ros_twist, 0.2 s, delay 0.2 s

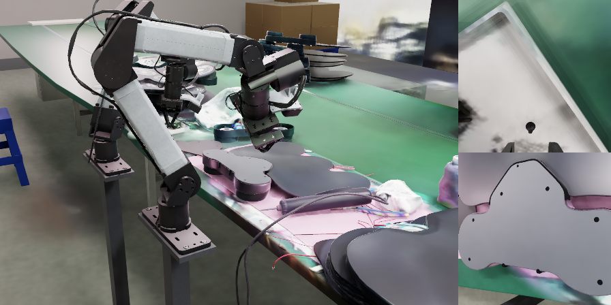R 234 -171 177, 39 53 -75, -4 -80 -59, 98. L 280 406 35, -11 5 -99, -49 -87 1, 16. Camera -371 -1055 526, 48 80 -35, 86 -52 0

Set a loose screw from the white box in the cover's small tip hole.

right_twist: {linear: {x: 0.000, y: 0.000, z: 0.000}, angular: {x: 0.00, y: 0.00, z: 0.00}}
right_gripper: {position: 0.098}
left_twist: {linear: {x: 0.004, y: 0.002, z: -0.029}, angular: {x: -0.01, y: -0.01, z: 0.00}}
left_gripper: {position: 0.017}
